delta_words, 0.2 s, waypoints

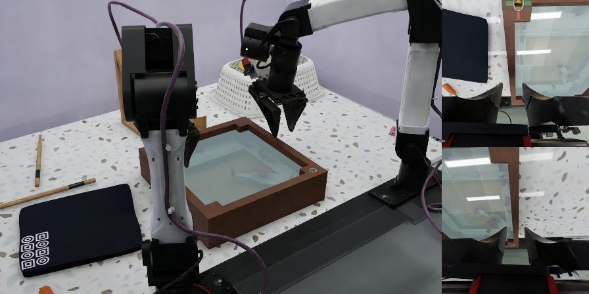R 136 539 1004, -11 98 16, 85 1 53, 43. L -99 541 855, -11 98 17, 84 0 54, 47. Camera 654, 0 51 86, 100 0 0

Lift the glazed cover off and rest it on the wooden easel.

R left 1 down 1 tipaway 0 open 1 L right 0 tipaway 0 open 1
